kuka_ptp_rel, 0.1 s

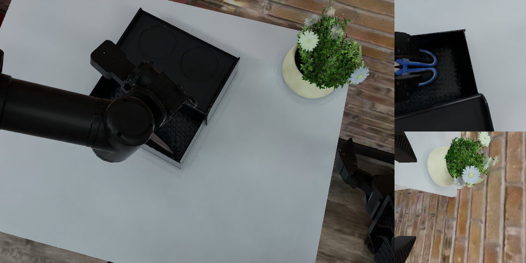R joints 4 -13 -9 -147 -33 81 -11, 478 -218 130, 81 15 -57, 17 -98 -2, 108. L joints -96 47 -118 -122 168 -56 82, 412 260 51, -2 29 -96, 91 -38 -14, 27. Camera 157 37 1010, 26 8 -96, 30 -95 0

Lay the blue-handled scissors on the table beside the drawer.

L: PTP_REL {A1 -0.04, A2 0.03, A3 0.02, A4 0.05, A5 0.02, A6 0.10, A7 0.03}
L: GRIP(27.3)
